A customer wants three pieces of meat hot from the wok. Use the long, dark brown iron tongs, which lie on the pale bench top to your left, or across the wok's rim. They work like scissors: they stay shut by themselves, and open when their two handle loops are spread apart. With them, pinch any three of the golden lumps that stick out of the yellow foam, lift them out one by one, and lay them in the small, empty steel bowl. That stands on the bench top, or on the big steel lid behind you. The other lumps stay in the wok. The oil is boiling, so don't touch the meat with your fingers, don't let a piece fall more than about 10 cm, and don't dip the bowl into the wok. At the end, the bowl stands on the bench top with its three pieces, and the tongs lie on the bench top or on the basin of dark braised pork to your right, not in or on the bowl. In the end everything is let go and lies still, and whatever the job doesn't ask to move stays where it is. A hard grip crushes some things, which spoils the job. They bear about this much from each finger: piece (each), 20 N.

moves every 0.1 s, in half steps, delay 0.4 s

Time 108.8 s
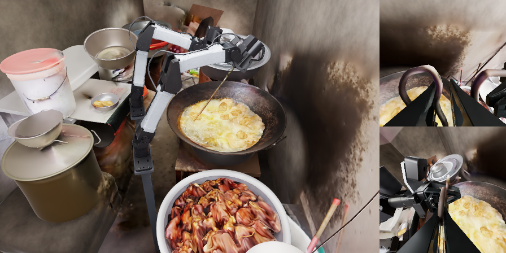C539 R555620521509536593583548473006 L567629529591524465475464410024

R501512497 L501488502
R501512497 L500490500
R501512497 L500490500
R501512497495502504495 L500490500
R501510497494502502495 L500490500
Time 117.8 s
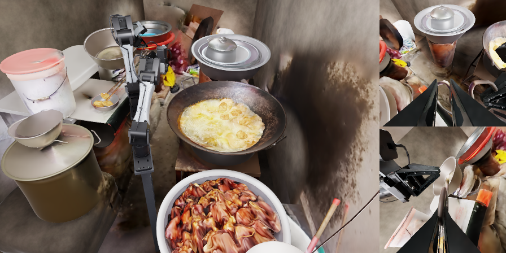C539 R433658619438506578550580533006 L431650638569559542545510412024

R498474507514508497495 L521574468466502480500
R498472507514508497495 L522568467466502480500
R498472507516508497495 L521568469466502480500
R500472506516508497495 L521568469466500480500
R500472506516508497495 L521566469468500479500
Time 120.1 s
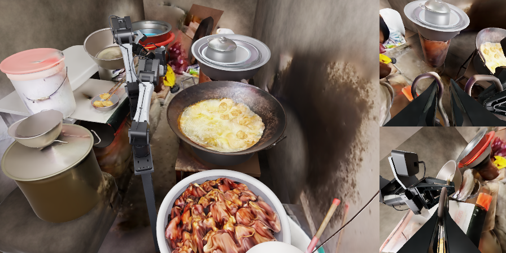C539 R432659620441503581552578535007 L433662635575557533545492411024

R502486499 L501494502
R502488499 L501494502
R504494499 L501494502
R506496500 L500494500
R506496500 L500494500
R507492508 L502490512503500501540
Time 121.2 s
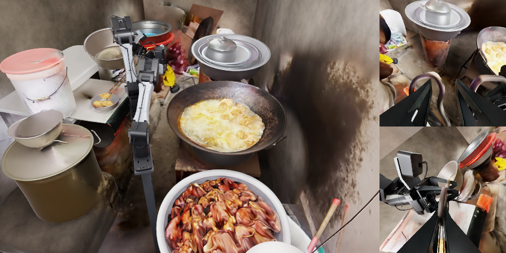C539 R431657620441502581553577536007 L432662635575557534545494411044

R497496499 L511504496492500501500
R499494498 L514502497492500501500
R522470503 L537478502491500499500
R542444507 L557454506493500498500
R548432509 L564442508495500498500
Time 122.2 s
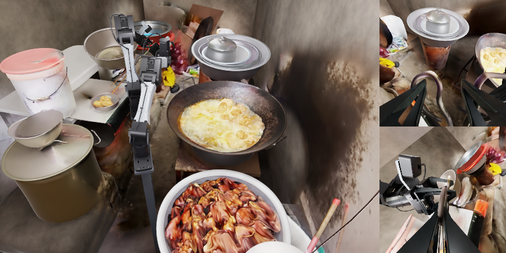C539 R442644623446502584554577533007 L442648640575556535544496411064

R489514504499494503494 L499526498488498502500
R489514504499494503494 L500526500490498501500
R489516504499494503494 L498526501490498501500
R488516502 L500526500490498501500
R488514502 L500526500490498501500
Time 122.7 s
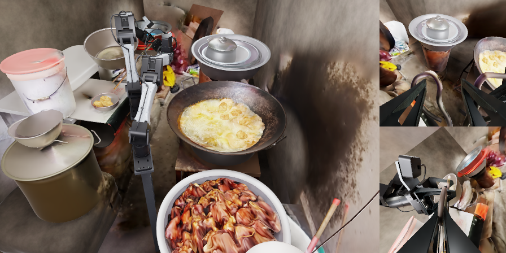C539 R445639623446500584554577535007 L444642640576555536544498410064

R490514501 L502526499490498501500
R490512501 L502524499492500501500
R492512501 L502522499491500499500
R492508501 L504520499491500499500
R491504499 L503514497
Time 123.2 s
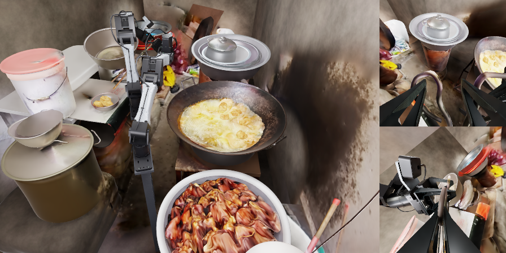C539 R444639623445499584552578535007 L444643640575556536545498411064

R491498499 L503508497
R493498498 L501506497
R493496498 L503506497
R505494490501500497494 L513500489497502499479
R516494484501502497494 L525496481497504497479
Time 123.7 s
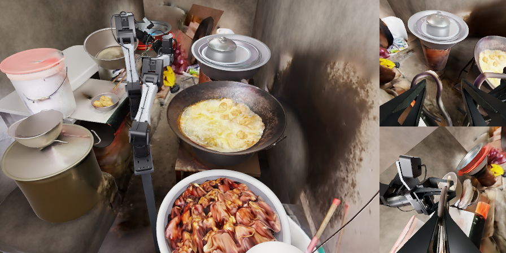C539 R444641624445500584552578534007 L444645641575557535545495411065

R540490469501506497494 L543488466497508497490
R564478453501508496494 L555470458501512497500
R571464448501510496494 L564454453504514494500
R575450442502510495494 L567436449509516490500
R577452440502512495494 L566434446509516489500
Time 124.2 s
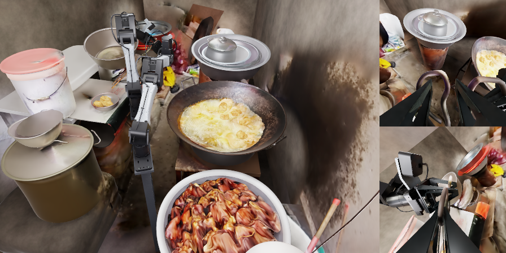C539 R444642624445500584552578535007 L446646639576557532544492411043

R580460437502512493494 L569440442507518489500
R586464437502514493494 L574440439506522487500
R587466434500514494494 L573440437506524487500
R584468435500514494494 L568440439507522485500
R585468435500516494494 L568436439509524484500
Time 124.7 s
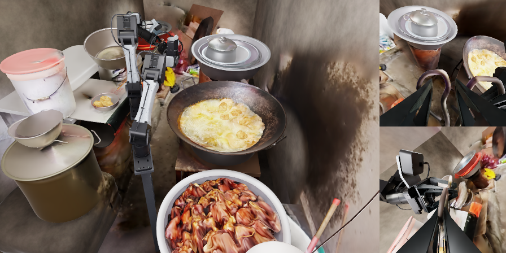C539 R456640616450500587556576532007 L459644631578559523536488407042

R587468434500516494494 L570434438511526483500
R584472437500516494494 L563438443511526483500
R587472434500516494494 L562434441514526485500
R589472432498518494494 L563430438514528485500
R585472435498518494494 L558428442516526484500
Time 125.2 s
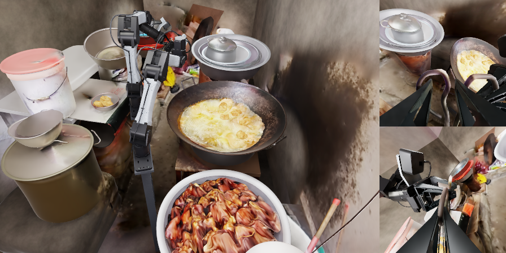C539 R469636607456501590561574529007 L473640620582556510523484404042

R590472435499520496494 L552420442519524483500
R594476434499520496494 L546414442519522483500
R579482446497518497494 L531422455520516485500
R581490451496516499494 L520414453520514485500
R587500451494514502494 L510408448518510485500
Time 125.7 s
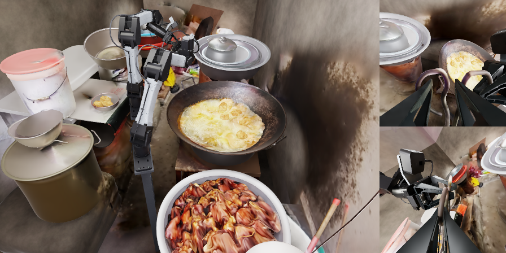C539 R481633598461502592565571526007 L486636610584554497508481402042

R594506453493516504494 L508400442519510487500
R599510456493518504494 L508396442521508487500
R602518463491522505494 L503396448522508484500
R604526471490526508494 L502398455523508481500
R606534476488528508494 L499400460523508481500
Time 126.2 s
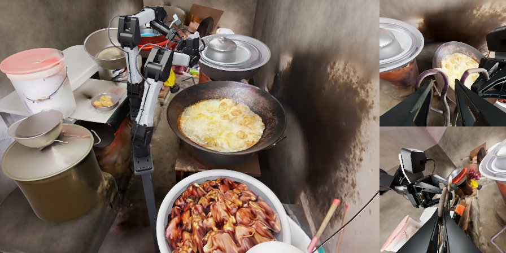C539 R487628591460501591567568529007 L491630603584553492503480402042

R609538479486532509494 L500400462525508481500
R609542484485532512494 L498402463524508479500
R609546486485534512494 L497404465524508479500
R597546488485530512494 L495416479523506481500
R585550488485526512494 L495426485522504484500
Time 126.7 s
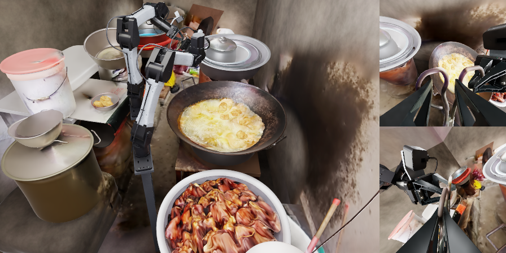C539 R491623586454499589567565535007 L493625598583555491503479402042

R579552490485522512494 L497430484520504485500
R576554489483522512494 L497430486520504485500
R576554489483522512494 L496434489521504487500
R571558491483520512494 L495438491523504486500
R567556492485520512494 L493442492521504487500
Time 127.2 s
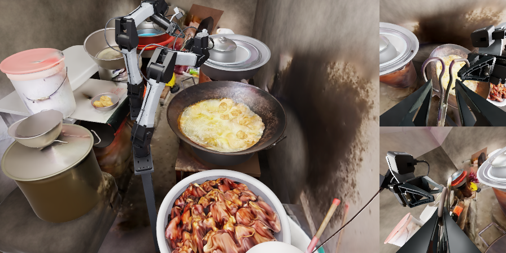C539 R497622584459498591569565532007 L493619594584553490501480402043

R565556492485520512494 L494444494521502487500
R565558492485520512494 L494444496523502486500
R558554495487518511494 L496452493519504487500
R540548499489514510494 L496466493514504491500
R518540502490508508494 L497482499509502495500
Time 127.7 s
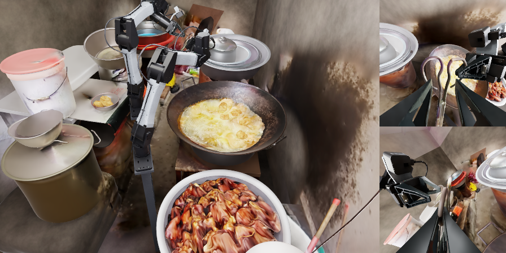C539 R499622584460499592569565531007 L493617593584552489500480402043

R501530502494502506494 L497498503
R494518500 L498502505
R494510500 L498502505
R494502500 L499502503
R496498499
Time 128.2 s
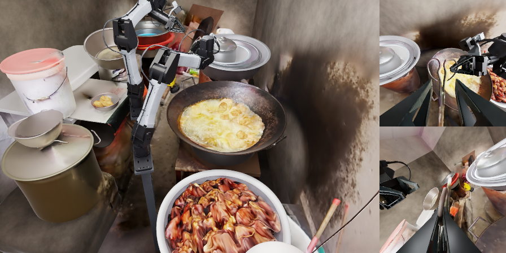C539 R508626583469502595569569521007 L493611591587548492497489401043

R496496499
hold
hold
hold
hold
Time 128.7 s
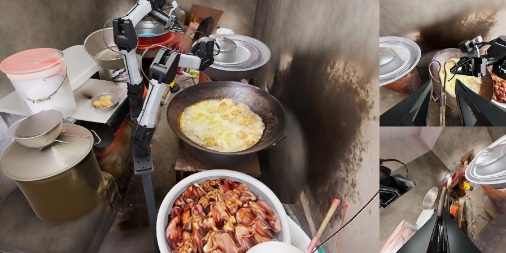C539 R508629583469503595568570520007 L493611592587548492497490401043

L499504503
L499504503
L499504503
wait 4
R508498491500502500494
R518496483501506502494
R535490467499512504494
R556478447501520504494
R549466452503518501494
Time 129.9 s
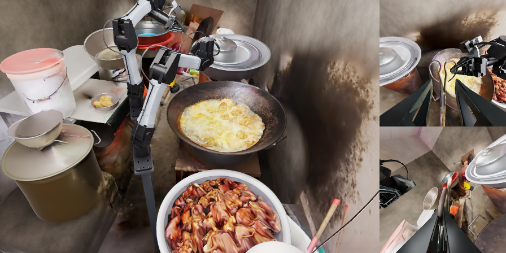C539 R508629583469503595568571520007 L493610592587548493497490401043

R548444443506520500494
R546426438510524499494
R547420429510524499494
R538428445510520499494
R541436441508522499494
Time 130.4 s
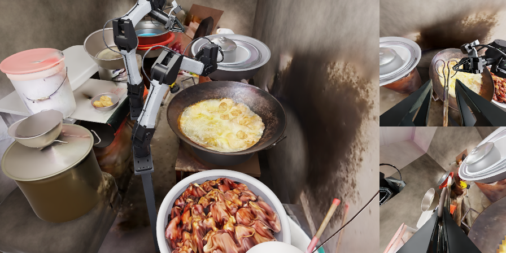C539 R515636578475505597565575513007 L493610592587548493497490401043

R544444436507526502494
R549444426507528502494
R541440440508524499494
R542436437508524499494
R540438431508526499494
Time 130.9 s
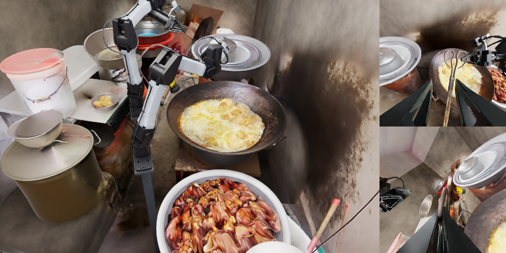C539 R525631567489503599564576505007 L493610592587548493497490401043

R543440422507528502494
R535442435508524499494
R534442433508526499494
R533444430508528499494
R537446417507530502494
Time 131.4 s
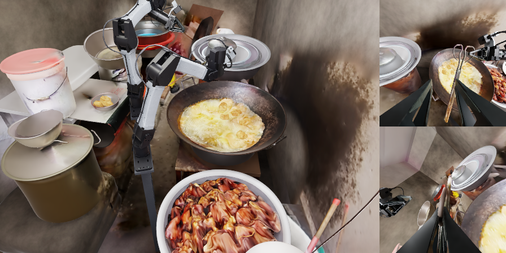C539 R533629556501503600562579497007 L493610592587548493497490401043

R532444432508526499494
R531442430508526499494
R529446424508528499494
R530448414509530501494
R525450430508526499494
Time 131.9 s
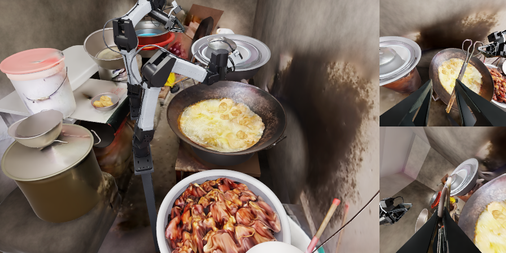C539 R541627543516502599557581489007 L493611592587548493497490401043

R524450428508528499494
R524456422508528499494
R526458411509532501494
R522458429508526499494
R522462429508528497494
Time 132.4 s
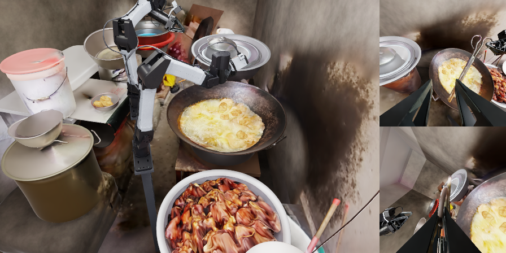C539 R549623528533501594552583481007 L493611592587548493497490401043

R520468423508530499494
R524476409509534501494
R520470428508528497494
R519472426508530497494
R516476423509530497494
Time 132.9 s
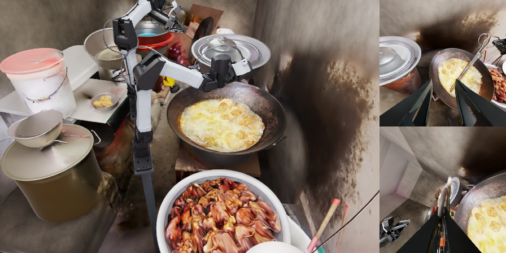C539 R554623516546501589546585475007 L493611592587548493497490401043

R518482409510534499494
R517476426508528497494
R515478425508530497494
R511478420509530497494
R510482406510534499494
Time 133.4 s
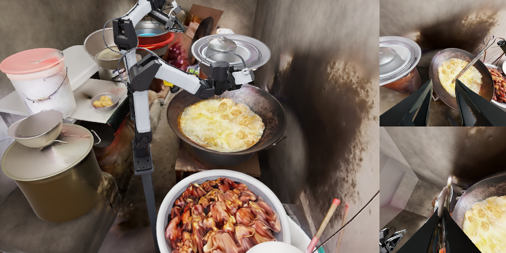C539 R558625502560501580539587470007 L493611592587548493497490401043

R510478425508528497494
R506476424509530495494
R502478421509532495494
R502484406509536497494
R504476425509530495494
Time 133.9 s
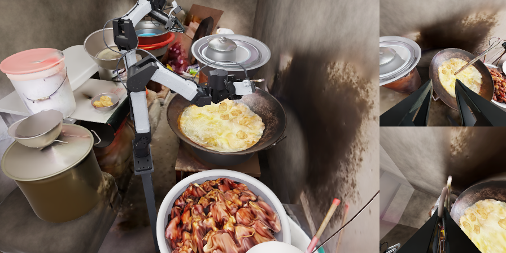C539 R562629487573502568530589466007 L493611592587548493497490401043

R501478423509530495494
R496478419509532495494
R494484407509536497494
R496476427509528495494
R494476426508530493494
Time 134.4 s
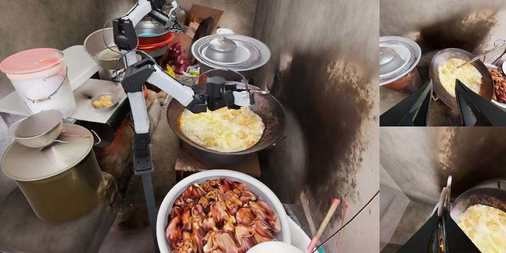C539 R563633471585502553521591463007 L493611592587548493497490401043

R490478421508532493494
R485484408511536494494
R490476427508528493494
R487478426508530493494
R482478424508532491494
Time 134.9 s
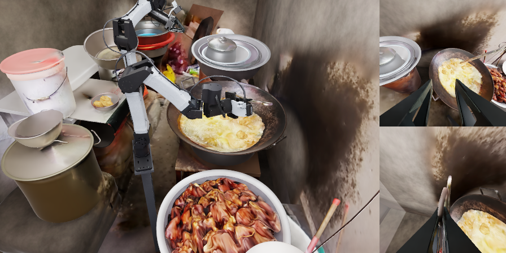C539 R563636458592503539513592463007 L493611592587548493497490401043

R476482413510536492494
R475486403510540492494
R470486400510540492494
R469484405510540492494
R466484408509540490494
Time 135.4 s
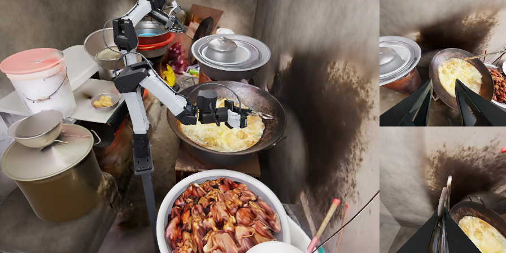C539 R561641442598504521503593465007 L493611592587548493497490401043

R463482409509540489494
R461484412509540490494
R457486411509540490494
R456486414509540489494
R454484416509540489494
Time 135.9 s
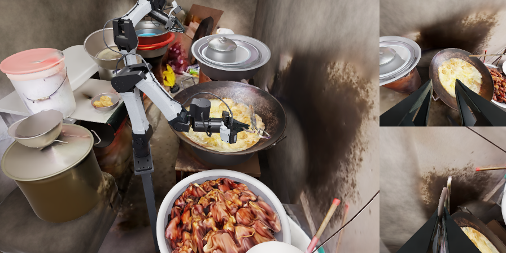C539 R555646424600506497494595469007 L493611592587548493497490401043

R451486419509540489494
R447484419508540487494
R448482423508540487494
R447488425508540487494
R443494426508540487494
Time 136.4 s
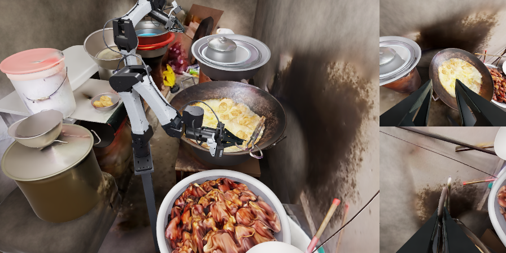C539 R547651409596508474485596476007 L493611592587548493497490401043

R448496433509536489494
R452512440512534492494
R456526445514530493494
R462534452515526495494
R469552458519524500494
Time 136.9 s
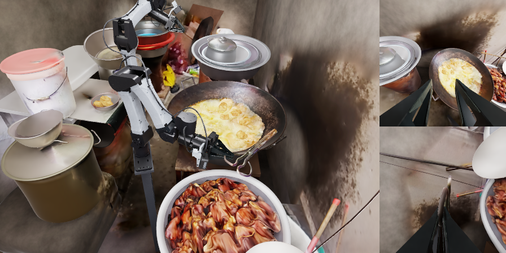C539 R537656395588510453481597485007 L493611592587548493497490401043

R473562465520522502494
R476566466520520502494
R483542474514514497494
R483542474516514499494
R485546474516514499494
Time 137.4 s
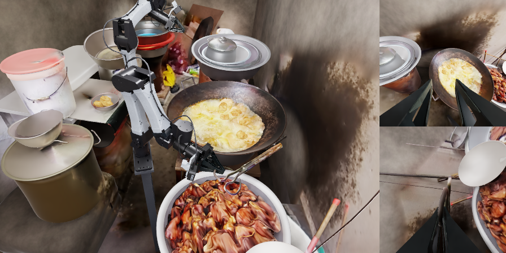C539 R529666387579517441477597497007 L493611592587548493497490401043

R484562472521516499494
R488548479516512499494
R488548479516512499494
R487550475516512497494
R486564471519514500494
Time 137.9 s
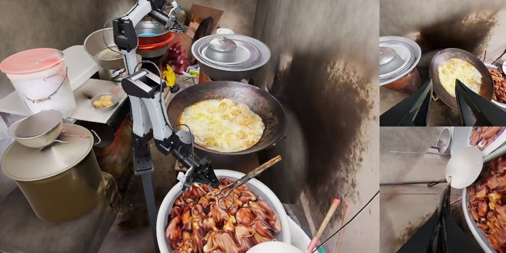C539 R525680383572529437471595510007 L493611592587548493497490401043

R490550478515512501494
R499544477514510497494
R502542470513510495494
R500556464516512497494
R505534471511508496494
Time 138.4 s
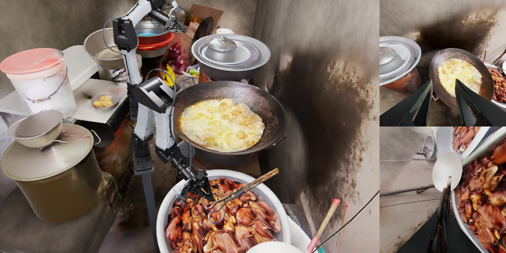C539 R519696380564542436466591525007 L493611592587548493497490401043

R509534476511506494494
R513534476508506493494
R511542477511506494494
R509526484506504494494
R512516485504502492494
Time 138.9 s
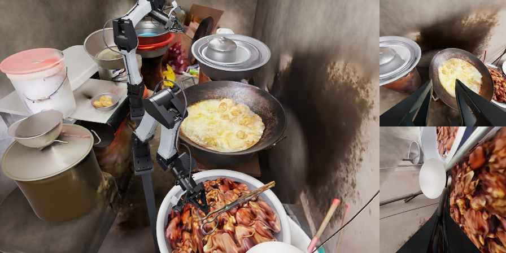C539 R515709377557553437463585537007 L493611592587548493497490401043

R516514484501500491494
R516516484501500491494
R514516487501500491494
R516512490501500491494
R516510490501498491494
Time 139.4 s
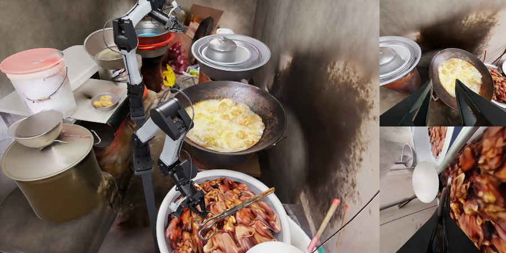C539 R514718375554557438463582543007 L493611592587548493497490401043

R516508490501498491494
R516506490499498492494
R516504492499498492494
R516502492499498492494
R516500492499498492494
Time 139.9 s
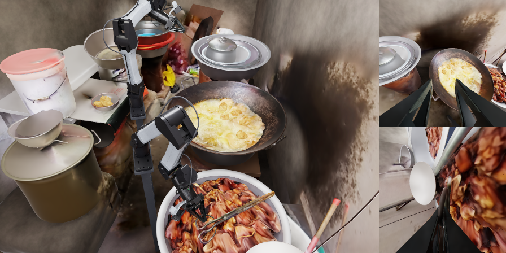C539 R514722375553558438463582544007 L493611592587548493497490401043

R514498493500498494494
R513498494500498494494
R513498495500498494494
R513498495500498494494
R511498496
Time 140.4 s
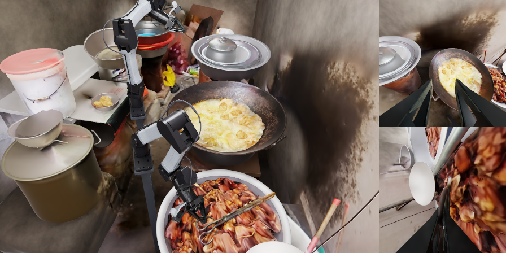C539 R515724374554557437464582544007 L493611592587548493497490401043

R508496497
R506496498
R504496499
R504498499
hold
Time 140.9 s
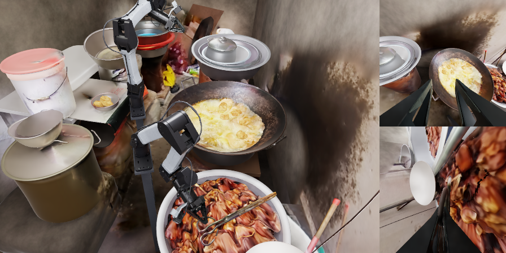C539 R516724374555556438465583544007 L493611592587548493497490401043

hold
hold
hold
R497504499
R497506499
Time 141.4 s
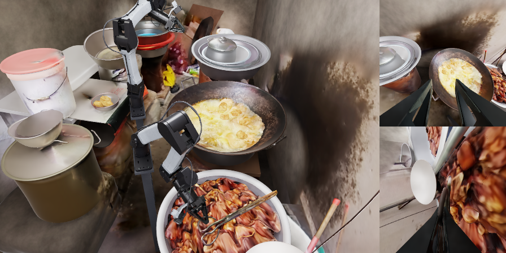C539 R516724374556555438466583544007 L493611592587548493497490401043

R497512499
R498516501
R500500500500500500494
R500500500500500500494
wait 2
R496504501
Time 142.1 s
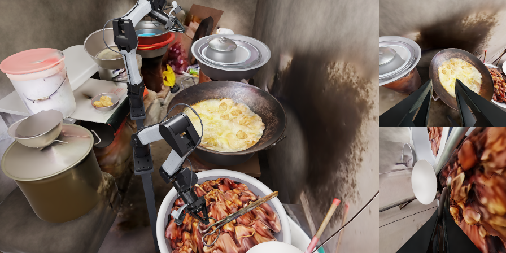C539 R517724373557553437468584542007 L493611592587548493497490401043

R496508499
R494516500
R491522499502500499494
R491524499
R489530504
R487534506506500504494
R484538510508500506494
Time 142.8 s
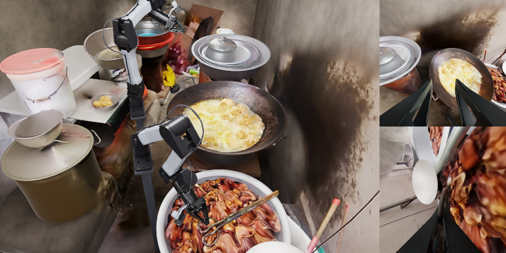C539 R517724373558552437469585542007 L493611592587548493497490401043

R482542510509500508494
R480544511509500508494
R479544513510500509494
R480542515510500511494
R480538515510502511494
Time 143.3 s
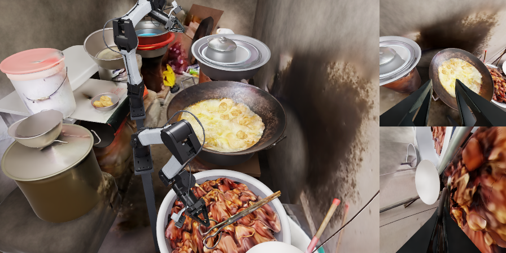C539 R518725371560548436473588540007 L493611592587548493497490401043

R481534513508502510494
R481534513508502510495
R481534513508502510495
R484526510507502508495
R487516506504502507495
